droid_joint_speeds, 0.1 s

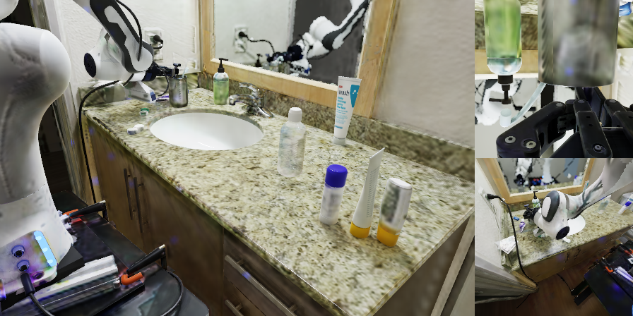R joints 53 38 -16 -101 -129 138 155, 683 441 133, 98 12 -15, -12 99 0, 12. Camera -92 -580 377, 67 60 -43, 67 -74 2

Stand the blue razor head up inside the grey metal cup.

[0.00, 0.00, 0.00, 0.00, 0.00, 0.00, 0.00, 0.54]
